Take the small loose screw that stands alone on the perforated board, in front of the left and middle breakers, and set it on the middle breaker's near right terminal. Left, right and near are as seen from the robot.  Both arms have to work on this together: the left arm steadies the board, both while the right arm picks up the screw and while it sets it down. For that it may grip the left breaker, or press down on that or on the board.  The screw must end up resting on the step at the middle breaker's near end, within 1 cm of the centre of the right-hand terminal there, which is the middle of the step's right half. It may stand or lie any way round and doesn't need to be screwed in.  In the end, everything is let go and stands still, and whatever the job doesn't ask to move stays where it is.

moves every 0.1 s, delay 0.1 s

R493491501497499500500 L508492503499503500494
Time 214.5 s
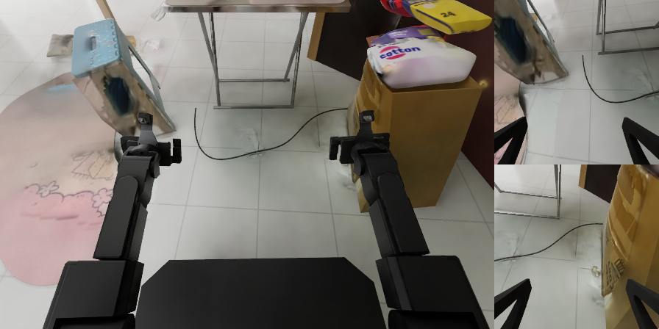C559 R574630351510553584599485497099e580606233 L434630349489553584599515504099e430606231

R486480502495498500500 L516483507498507500494
R475456508494496500487 L527464515498512500484
R465440512492494500487 L535448522498515501488
R460431515493494501484 L539440526500516501481
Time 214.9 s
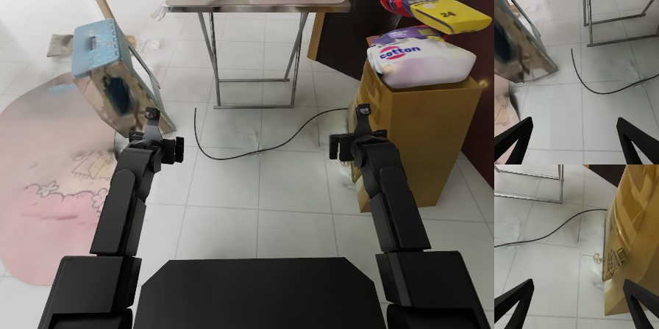C559 R571626349509567574599485501089e580606237 L441626350499561579599513491084e428605235

R458433514493494502492 L540443524499516501488
R458439511492494502486 L539448521498516501481
R459440510491494501491 L538448522498516500488
R459458510491494502486 L537465521498516500481
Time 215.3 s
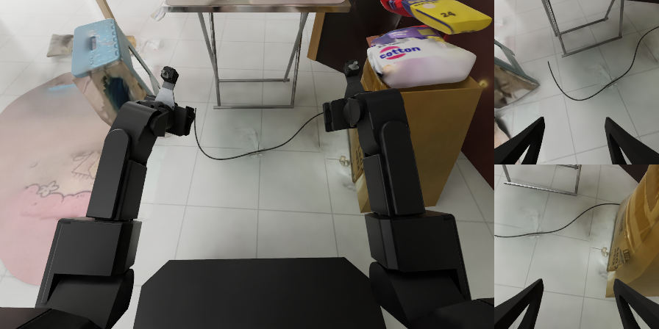C559 R557605351505580560599487510070e576603254 L457607357518566573594511467059e427601250

R472473509497495502491 L521479516500509501488
R487488503499497501495 L507494506498502501494
R497489498e512487502 L501490501e501490503
R488469501494497498500e615393567 L518472507498507499500e504481521
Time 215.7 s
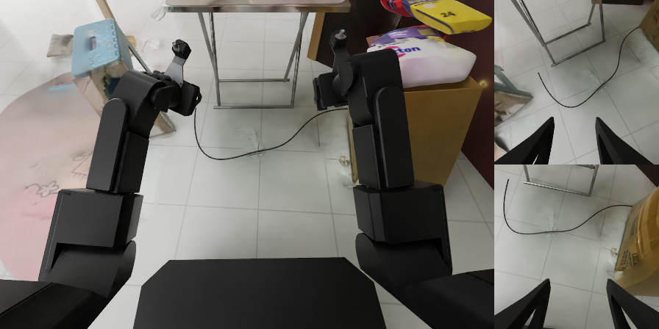C559 R547595354499583556598490516058e574597267 L464599362525567570589512457043e427597262

R476450502488496499491e625331605 L533455513495513500488e507471541
R481435505485494490491e599304616 L540438524498516501488
R482438500479497490485e555304601 L543439525498516499480
R485447493474498489491e521319577 L543455520494516500488
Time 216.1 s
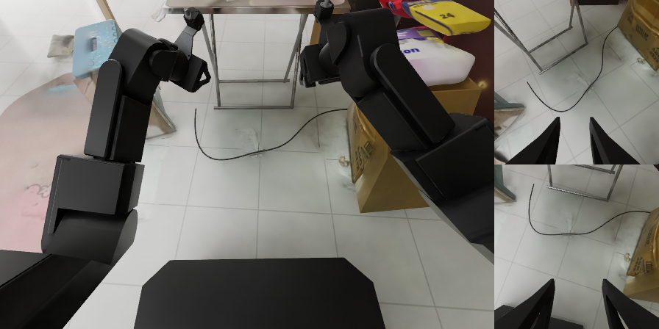C559 R533582356486586549597500526047e594569288 L475585366537571559580508441028e428589275

R489446497475500488486e496338556 L543460519494516500483e509453549
R490435509482501489491e478363538 L542456520495515500491e506445549
R490444518492501493490 L529465517496512503488
R482469511494499497500 L520475515496508502494
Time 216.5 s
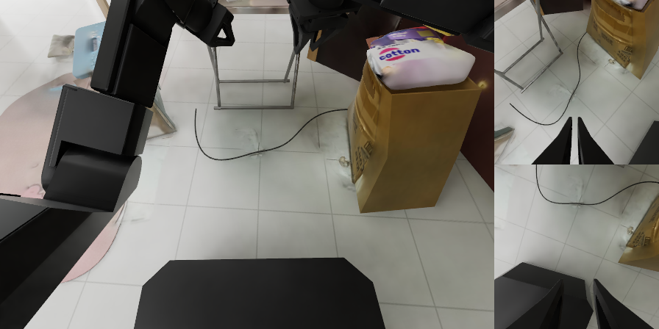C559 R526560354493597521595501530029e595519307 L491568372550575544564502423003e431574293

R488499501494498498500 L513491508497504500500
R498500504 L509499503e499487506
R501497504 L504500500e495491502
R501497503 L498499502
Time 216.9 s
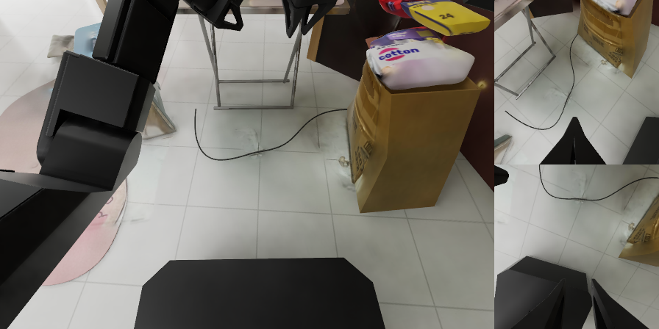C559 R522557355494599514595501532026e590511310 L496565374553576538559499420000e433567298

R500497503 L497495503
R500497503 L499494503
R501498503 L499494503
R500498503 L499494503
R500498502 L499495503
R500498502 L499495502
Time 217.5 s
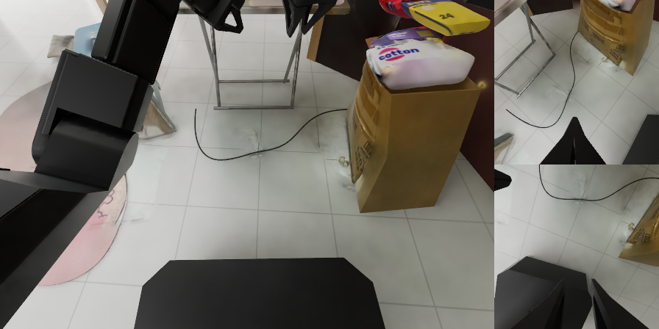C559 R522557355494599515595501532026e590511310 L496565374552577538559499419000e432566299

R500497502 L499496502
R500498502 L499497501
R500497502 L500497501
R500498502 L500497502
R500498502 L500497502
R500498502 L499497501
R500498502 L499497501
R500498502 L499497502
R500498501 L500497501
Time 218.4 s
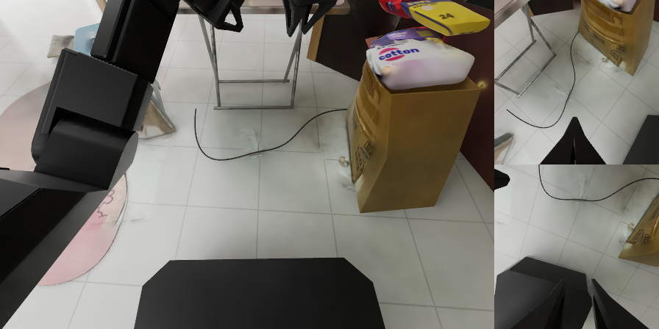C559 R522557355494599515595501532026e590511310 L496565374552577538559499420000e432566299

R500498501 L499497501
L500497501
L500497502 B505501499
L500497501 B510502499
L499497501 B515503499
L500497501 B519504500
L500497502 B520505500
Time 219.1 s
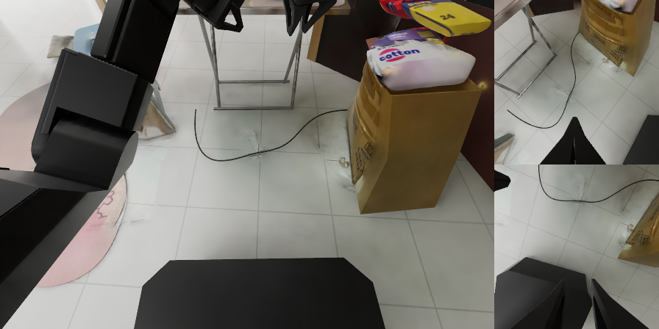C559 R522557356494599515595501532026e590511310 L496565374552577538559499420000e432566299

L500497501 B520505500
L499497501 B520505500
L499497501 B520505500
L500497501 B520505500
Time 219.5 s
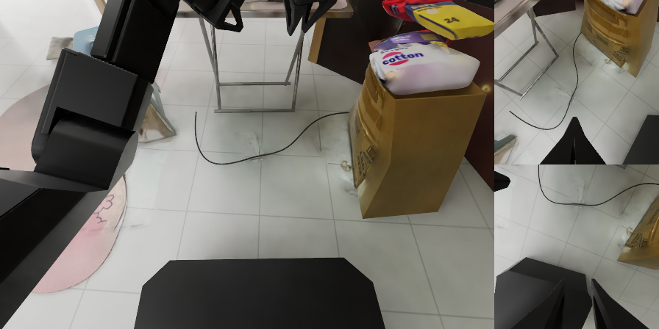C559 R522556356494599515595500532026e590511309 L496565374552577538559499420000e432566299

L500497501 B520505500
L500497501 B520505500
L500497501 B520504500
L500497501 B520504500
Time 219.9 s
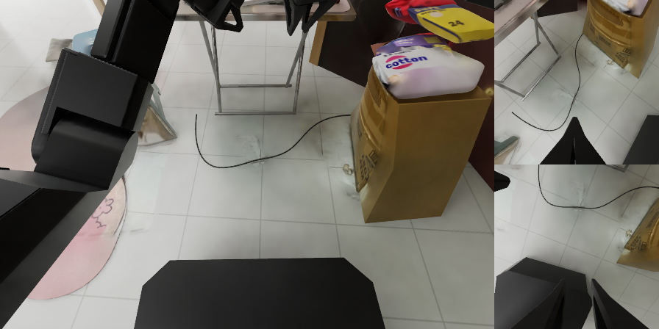C559 R522556356494599515595500532026e590511309 L496565374552577538560499420000e432566299

L500497501 B520504500
B520505500
B520505500
B520505500
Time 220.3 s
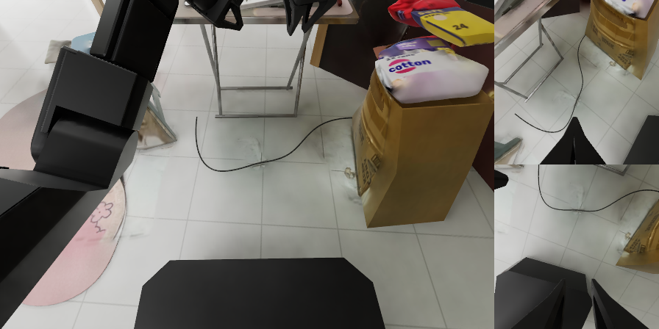C559 R522556356494599515595500532026e590511309 L496564374552576538560500420000e432565299

B520505500
B520505500
B520505500
B520505500
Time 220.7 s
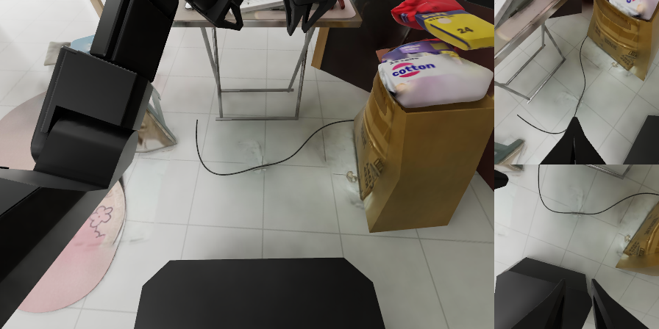C559 R522556356494599515595500532026e590511309 L496564374552576538560500420000e432565299

B520505500
B520505500
B520505500
B520505500
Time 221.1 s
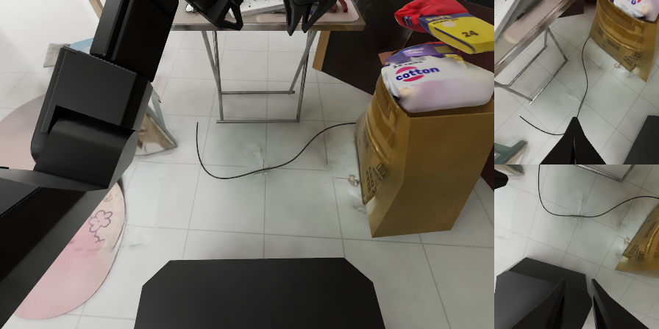C559 R522556356494599515595500532026e590511309 L496564374552576538560500420000e432565299

B520505500
B519505500
B519505500
B519505500
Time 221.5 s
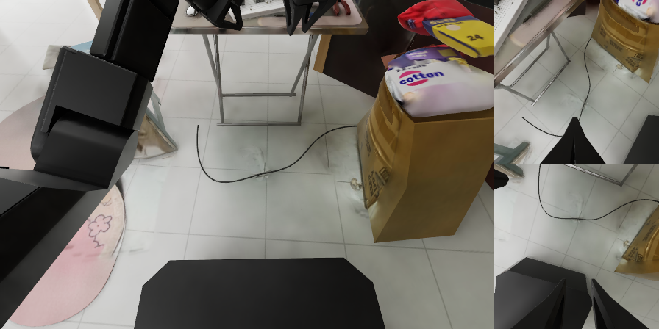C559 R522556356494599515595500532026e590511310 L496564374552576538560500420000e432565299

B520505500
B520504500
B520504500
B520505500
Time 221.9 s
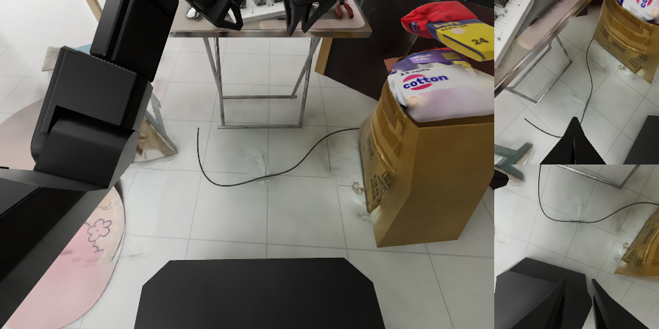C559 R522556356494599515595500532026e590511309 L496564374552576538560500420000e432565299

B520505500
B520505500
B520505500
B520505500
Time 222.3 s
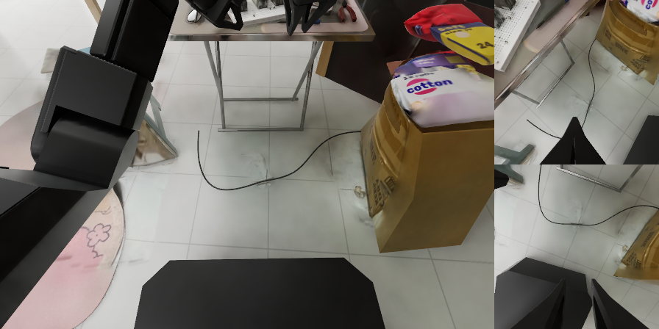C559 R522556356494599515595500532026e590511310 L496564374552576538560500420000e432565299

B520505500
B520505500
B520505500
B520505500
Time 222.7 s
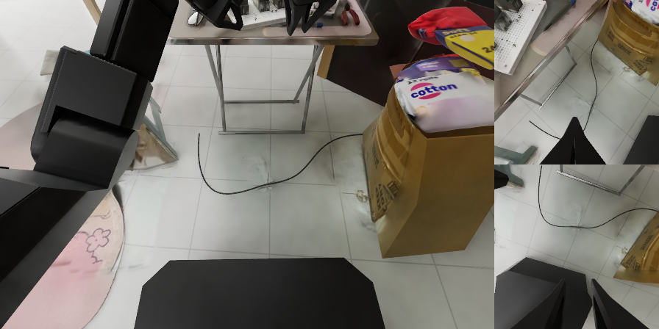C559 R522556356494599515595500532026e590511310 L496564374552576538560500420000e432565299

B520505500
B520505500
B520505500
B520505500
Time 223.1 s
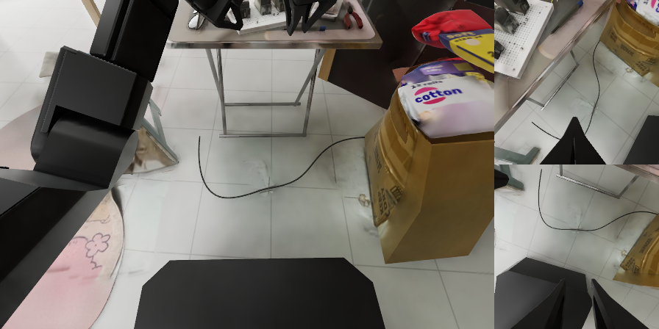C559 R522556356494599515595500532026e590511310 L496564374552576538560500420000e432565299

B520504500
B520504500
B520504500
B520505500
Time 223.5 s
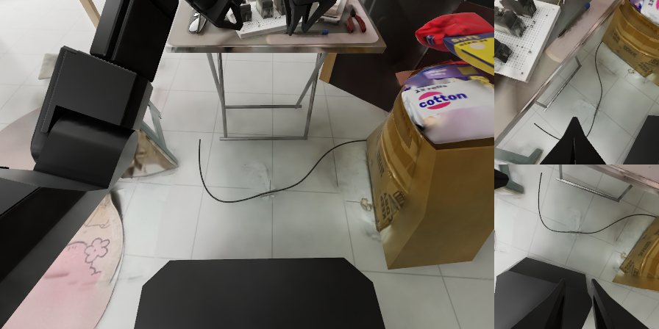C559 R522556356494599515595500532026e590511310 L496564374552576538560500420000e432565299

B520505500
B520505500
B519505500
B519505500
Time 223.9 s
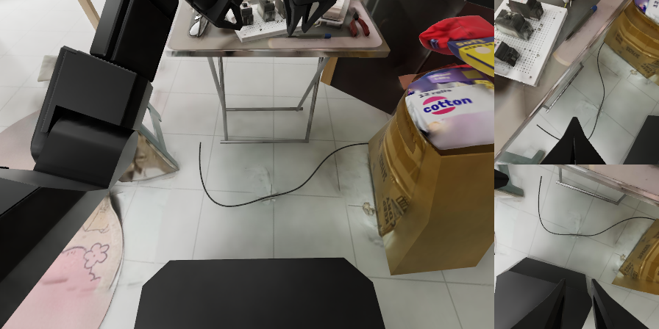C559 R522556356494599515595500532026e590511309 L496564374552576538560500420000e432565299

B519505500
B520505500
B520505500
B520505500
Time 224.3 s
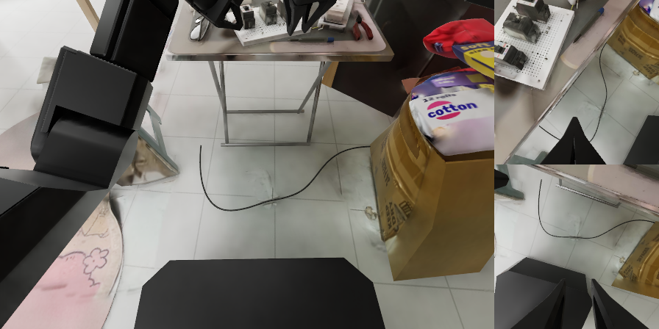C559 R522556356494599515595500532026e590511310 L496564374552576538560500420000e432565299

B520505500
B520505500
B520505500
B520505500
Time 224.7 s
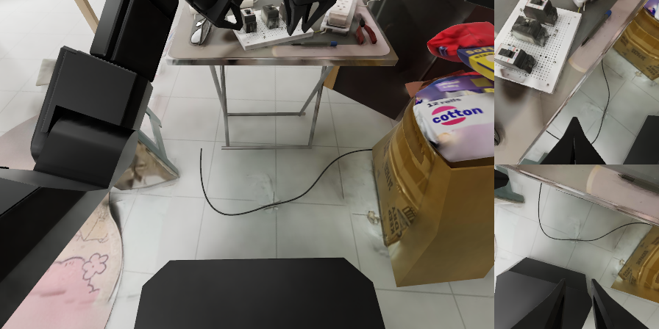C559 R522556356494599516595500532026e590511310 L496564374552576538560500420000e432565299

B520505500
B520505500
B520505500
B520505500
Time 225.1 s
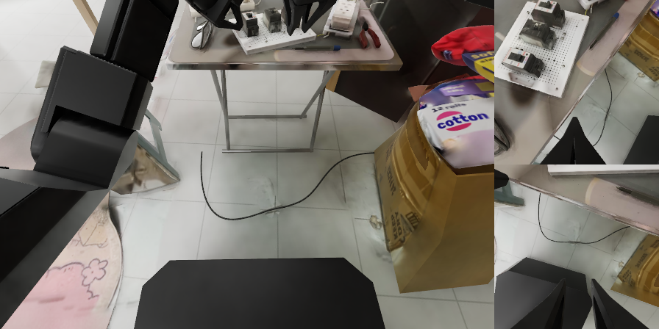C559 R522556356494599516595500532026e590511310 L496564374552576538560500420000e432565299

B520504500
B520504500
B520504500
B520505500
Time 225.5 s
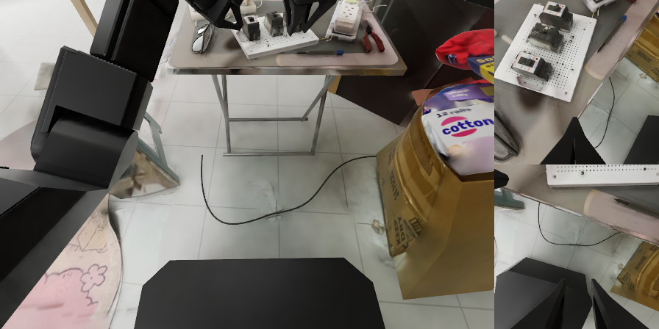C559 R522556356494599516595500532026e590511310 L496564374552576538560500420000e432565299

B520505500
B520505500
B520505500
B520505500
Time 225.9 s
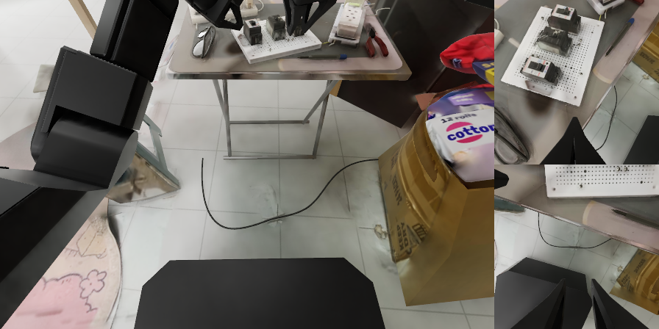C559 R522556356494599516595500532026e590511310 L496564374552576538560500420000e432565299

B520505500
B520505500
B520505500
B520505500
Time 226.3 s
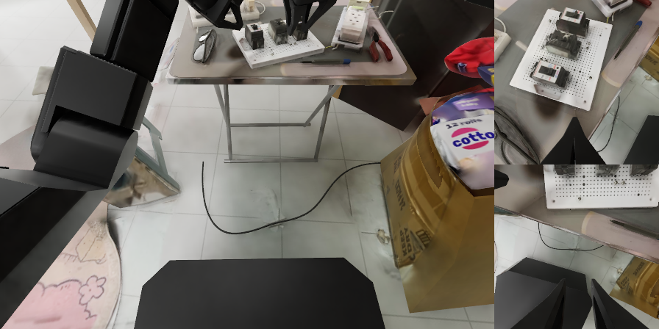C559 R522556356494599516595500532026e590511310 L496564374552576538560500420000e432565299

B520505500
B520505500
B519505500
B519505500
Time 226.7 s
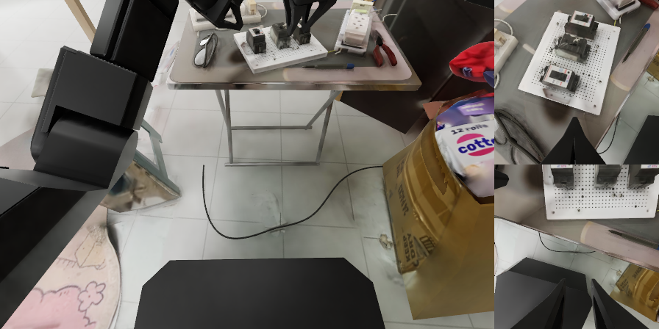C559 R522556356494599516595500532026e590511309 L496564374552576538560500420000e432565299

B519505500
B520505500
B520505500
B520505500
